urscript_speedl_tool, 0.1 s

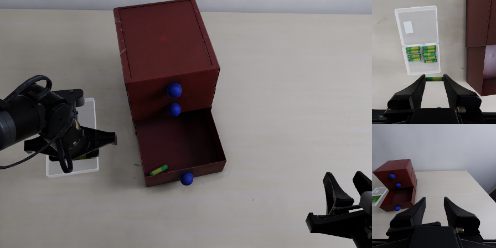R 271 478 153, -5 41 91, 100 2 5, 41. L -181 639 256, 1 100 10, 99 -3 12, 41. Camera 722, 5 89 46, 100 -5 0

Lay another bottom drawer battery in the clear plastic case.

speedl(in_tool([0.000, 0.000, 0.000, 0.00, 0.00, 0.00]), a=5) # right
rq_move(148) # right
speedl(in_tool([0.027, -0.018, 0.059, 0.11, -0.23, -0.02]), a=5) # left
rq_move(177) # left
